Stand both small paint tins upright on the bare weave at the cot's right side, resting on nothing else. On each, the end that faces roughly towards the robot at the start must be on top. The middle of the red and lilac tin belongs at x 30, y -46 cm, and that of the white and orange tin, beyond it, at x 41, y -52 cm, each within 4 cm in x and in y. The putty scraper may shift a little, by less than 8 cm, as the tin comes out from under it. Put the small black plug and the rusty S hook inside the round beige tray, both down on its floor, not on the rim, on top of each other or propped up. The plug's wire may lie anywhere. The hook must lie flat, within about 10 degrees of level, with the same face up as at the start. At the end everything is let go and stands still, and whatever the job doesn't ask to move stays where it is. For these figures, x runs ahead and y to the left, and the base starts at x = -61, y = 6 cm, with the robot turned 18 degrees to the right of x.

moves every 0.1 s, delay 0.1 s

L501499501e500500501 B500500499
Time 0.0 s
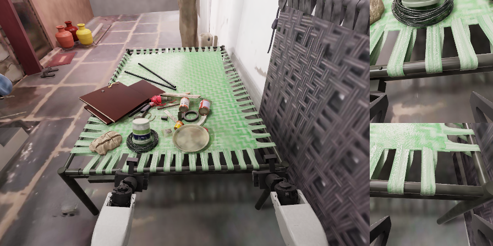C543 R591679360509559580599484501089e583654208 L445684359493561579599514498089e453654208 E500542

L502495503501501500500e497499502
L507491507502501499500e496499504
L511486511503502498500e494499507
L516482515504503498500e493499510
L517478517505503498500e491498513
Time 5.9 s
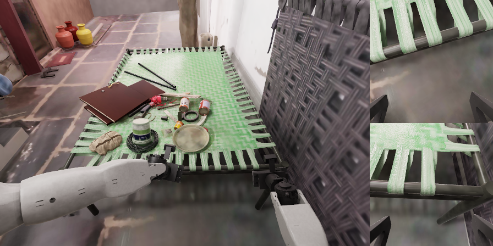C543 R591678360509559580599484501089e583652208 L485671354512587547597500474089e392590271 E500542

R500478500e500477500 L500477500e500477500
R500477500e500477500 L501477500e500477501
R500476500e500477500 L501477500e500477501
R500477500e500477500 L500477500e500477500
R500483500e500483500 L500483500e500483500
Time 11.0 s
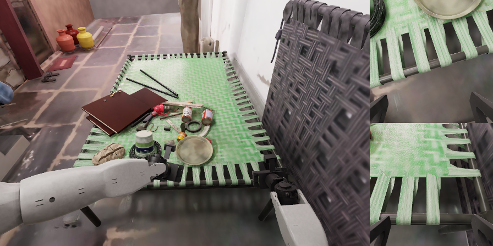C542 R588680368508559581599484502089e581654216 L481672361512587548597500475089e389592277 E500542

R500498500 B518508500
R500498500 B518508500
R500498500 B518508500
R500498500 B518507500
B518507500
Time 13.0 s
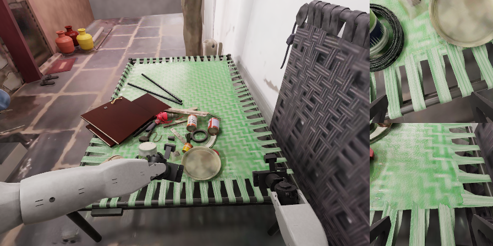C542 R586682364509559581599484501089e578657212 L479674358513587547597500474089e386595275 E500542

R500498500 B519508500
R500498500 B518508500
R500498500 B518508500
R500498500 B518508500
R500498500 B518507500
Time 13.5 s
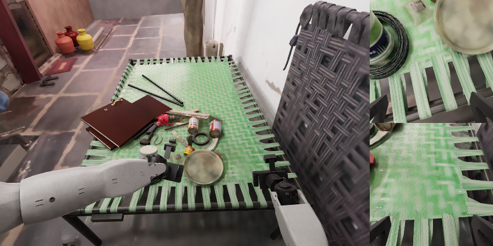C543 R589680366509559581599484501089e582654214 L483672360512587547597500475089e390592277 E500542

R500497500 B518507500
R500498500 B518507500
R500498500 B518508500
R500498500 B518508500
R500498500 B519508500
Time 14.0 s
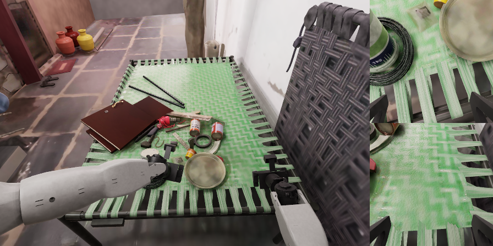C543 R588686365509559580599484501089e580660212 L482678359513587547597500474089e388598276 E500542

R500498500 B519508499
R500498500 B519508499
R500498500 B520508499
R500498500 B523509497
R500498500 B521507497
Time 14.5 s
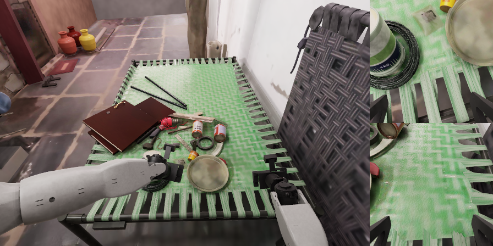C542 R592676367509559581599484501089e584651215 L485669361512587547597500475089e393589278 E500542

R500497500 B522508497
R500498500 B520508498
R500498500 B518508499
R500498500 B518508500
R500498500 B518508500
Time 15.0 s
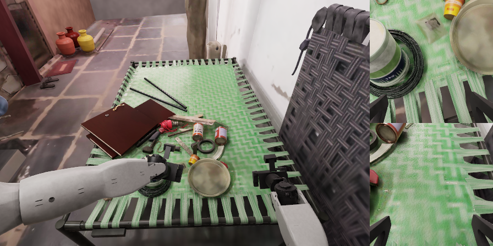C542 R589675368509559581599484501089e581650216 L482667362512587547597500475089e390587278 E500542

R500498500 B518508499
R500498500 B518507499
R500498500 B518507500
R500498500 B518507500
R500498500 B518508500
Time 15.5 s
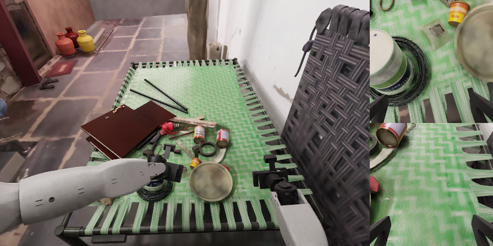C542 R595678365508559581599484503089e589652212 L488670357512587548597500476089e396590272 E500542

R500498500 B518508500
R500498500 B519508500
R500497500 B519508500
R500498500 B519508500
R500498500 B518508500
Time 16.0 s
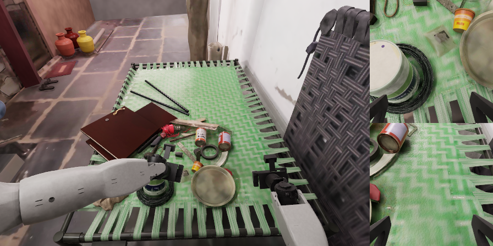C542 R589679368508559581599484502089e582653216 L483671362512587548597500475089e390591278 E500542

B518508500
R500498500 B518508500
R500498500 B518507500
R500498500 B518507500
B518507500
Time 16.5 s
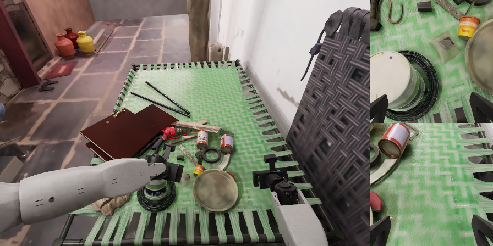C542 R588679365509559581599484501089e579654213 L481671360512587547597500474089e388591277 E500542

R500498500 B518508500
R500498500 B518508500
R500498500 B518508500
R500498500 B518508500
R500498500 B519508500
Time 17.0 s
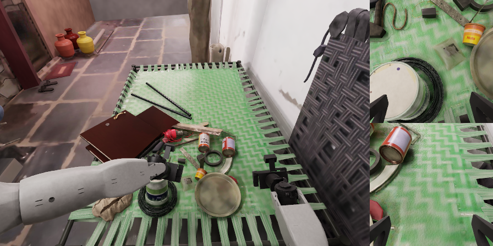C542 R586679367509559581599484501089e578654215 L480672361512587547597500474089e387592278 E500542

R500498500 B519508500
R500498500 B519508500
R500498500 B518508500
B518507500
R500498500 B518507500
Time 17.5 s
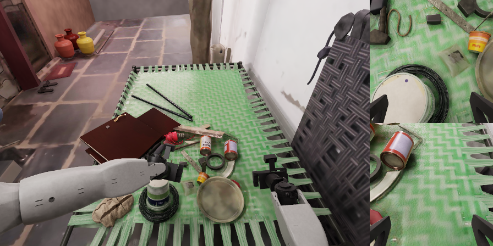C543 R589679369509559581599484501089e581654217 L483671363512587547597500474089e390592280 E500542

B518507500
B518508500
B518508500
R500498500 B518508500
B518508500
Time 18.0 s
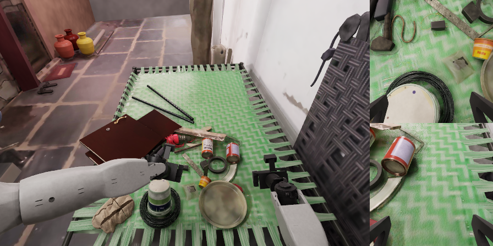C543 R591679367509559581599484501089e583653215 L484671361512587547597500475089e392591278 E500542

B518508500
R500498500 B518508500
R500498500 B519508500
R500498500 B519507500
R500498500 B519507500
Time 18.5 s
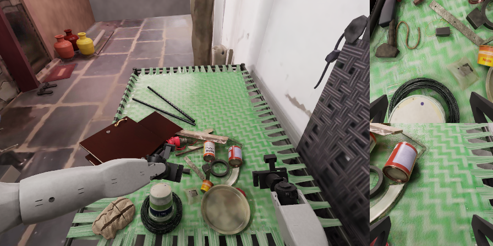C543 R590681368508559581599484502089e583656216 L483673361512587548597500475089e391593277 E500542

R500498500 B518507500
R500498500 B518508500
R500498500 B518508500
R500498500 B518508500
R500498500 B518508500
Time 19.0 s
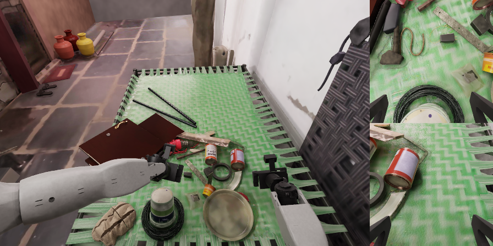C543 R590683369507559581599484503089e585658216 L484675361511587548597500476089e392596276 E500542

R500498500 B518508500
R500498500 B518508500
R500498500 B518508500
R500498500 B519507500
R500498500 B519507500
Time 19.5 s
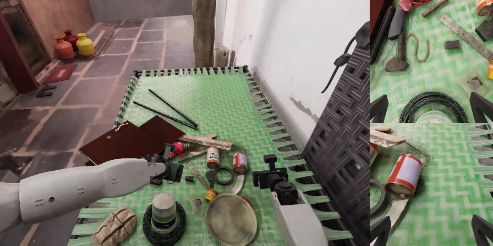C542 R588680366510559580599484500089e579654214 L481672361513587547596500474089e388592279 E500542

R500498500 B519507500
R500498501 B518508500
R500498500 B518508500
R500498500 B518508500
B518508500
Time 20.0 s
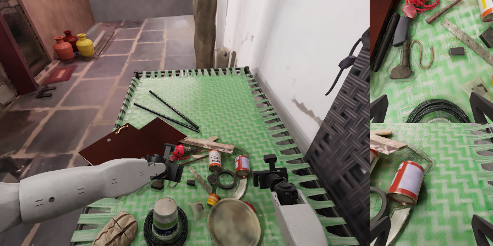C543 R588681367508559581599484502089e582656215 L481674360512587548597500476089e390594276 E500542

R500498500 B518508500
R500498500 B518508500
R500498500 B514506500
R500498500 B509504500
R500498500 B505502500
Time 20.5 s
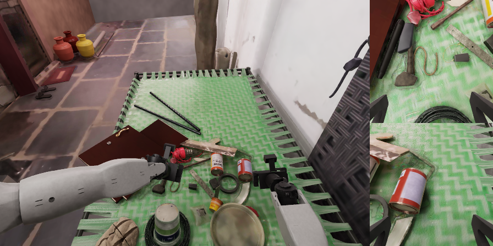C543 R584675365509559581599484501089e577650213 L478668359512587547597500474089e385588276 E500542

R500498500
R500498500
R500498500
R500498500
R495499502499500501500 L501502502499500500500
R490500505499501502500 L501505503498501500500
R478502510497502505500 L502513506497501501489
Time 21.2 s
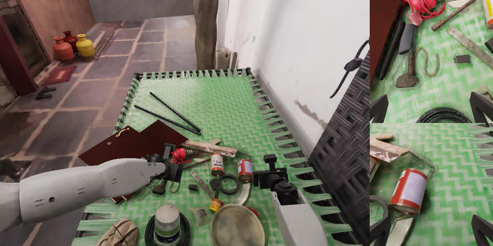C542 R591681371508559580599484502089e582655220 L484673364511588547597500475089e394594280 E500542

R465503515496502507500 L505520507496501501489
R451504522495502510500 L508529510494501501481e521516509
R446505525494502511500 L509535512493501501486e526520510
R444505526494503511500 L509543511492501502478
R444505526494503511500 L510544511492502502486
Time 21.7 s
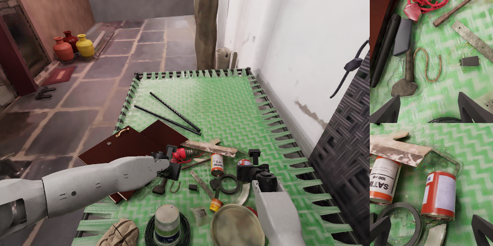C542 R571685380503568573600498497089e568654231 L485688370510592538597500475055e403599285 E500542

R449509524494502511500e473489532 L510540512493502502483
R454512523494502511500e482489530 L508538512494501502490
R469517521495502508500 L507534509496501501489
R481521519495504507500 L506533505497501501495e525517502
R483519515496502507500 L504526501e518516498
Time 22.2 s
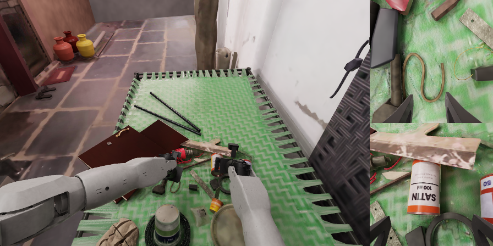C542 R552695390494575566599515492089e557650245 L488707376508595529596500472032e416606290 E500542

R481516513497501506500e507493519 L502523497
R489509510498501504500e515496514 L502513497
R498504507 L502506498
R511502504
R506499502
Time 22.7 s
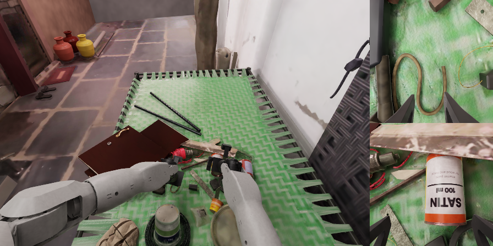C542 R545700393489577563597522490089e556648251 L488713376508596528596500472032e420610289 E500542

R502499501
R502498501
R501498501
R501497501
R501497501
R501498501
R501498501
R501498500
R501498500
R501498500
R500498500 L500498500
R500498500
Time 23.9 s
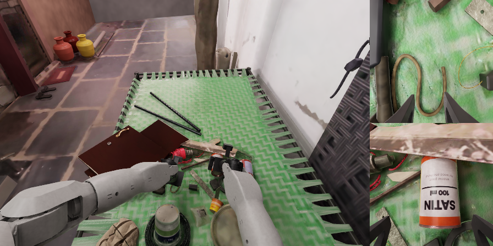C542 R546701393490577563597521490089e557648251 L489714376508596528596500472032e421611289 E500542

R500498500
R500498500 L500498500
R500498499 L500498501
hold
L500498500
L501498500
L500498500
L500498500
L500498500
L500497500
R500498501 L500498500
R500498500 L501499499500500501500
R499498500 L501501498500501502500
L503505497500502503500
R500498500 L504508496501502504500
R500498500 L503510497501501503500
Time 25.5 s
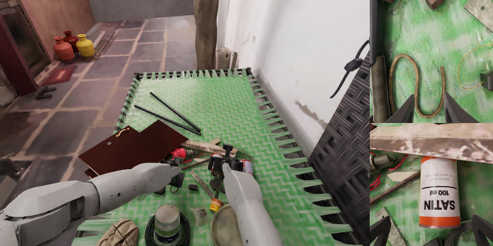C542 R546701393490577563597521490089e557648251 L490716375505596529595504470032e422612289 E500542

R500498500 L502512497
R500498500 L499512499e508510494
R500498500 L498510500e507509494
R500498500 L500509496
R500498500 L502506496
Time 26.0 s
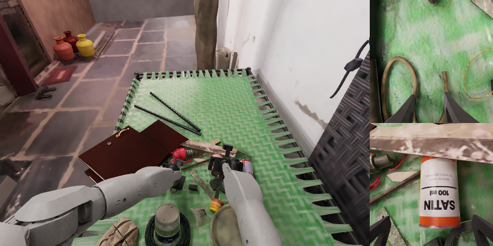C542 R546701393490577563597521490089e557648251 L490721375503595530595506470032e425615288 E500542

R500498500 L506503496
R500498500 L508503494
R500498500 L511503492
L514504491
R500498500 L515504490
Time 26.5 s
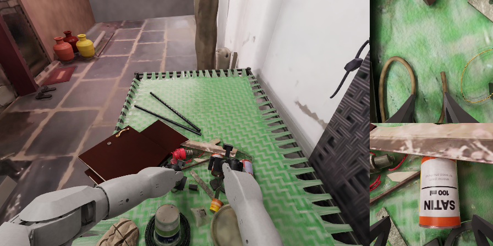C542 R546701393490577563597521490089e557648251 L491721376502595531595508470032e427616289 E500542

R500498500 L515504490
L511502490
L509500491
R499498500 L504496492
R500498500 L502491494
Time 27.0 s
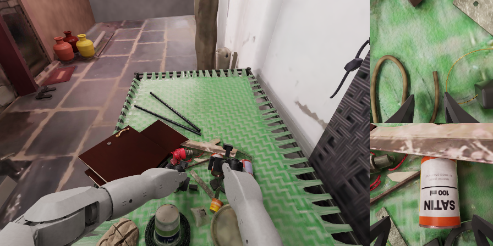C542 R546701393490577563597521490089e557648251 L496721374503595530595506470032e428616289 E500542

L497485498499500500514
R500498500 L491481503500500501514
R500498500 L485483506500500501530
R500498500 L484485508500499500523
R500498500 L488490506500499500529
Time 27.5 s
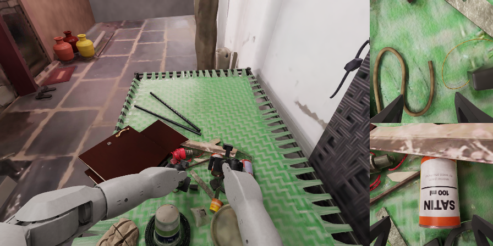C542 R546701393490577563597521490089e557648251 L494716373503596529595506469066e425615288 E500542

L491494503500500500519
R500498501 L494496502500500500515
R500498500 L497495502500500499507
L498495502
L499495502
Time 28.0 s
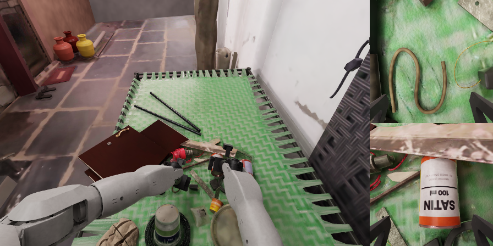C542 R546701393490577563597521490089e557648251 L491715374504596529595505470089e423613288 E500542

R500498501 L499496502
L500496501
R500498500 L500496501
R500498500 L499497501
L499498500
hold
R500498500
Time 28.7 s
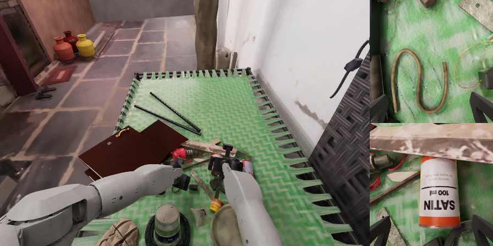C542 R546701393490577563597521490089e557648251 L491715374504596529595506470089e423613288 E500542

hold
R500498500
R500498500
L501498500
L501498500
R500498500
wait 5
R500498500
hold
R500498500
L500498500
hold
L499499500500500500472
R500498500 L498499501500500500472
L496501503500500500485
R500498500 L494502505
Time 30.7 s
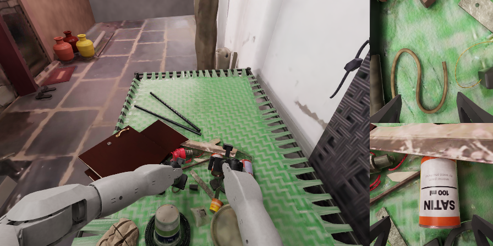C542 R546701393490577563597521490089e557648251 L491715374505596529595504469060e423613288 E500542

L491505506500501501500
R500498500 L492507506
R500498500 L494509504
L498510502
R500498500 L501509500
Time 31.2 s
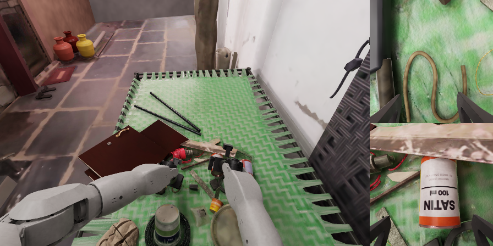C542 R546701393490577563597521490089e557648251 L486719377504596528595505469060e423613289 E500542

R500498500 L501508500
R500498500 L501505498
R500498500 L501503496
L503503493
R500498500 L505502490
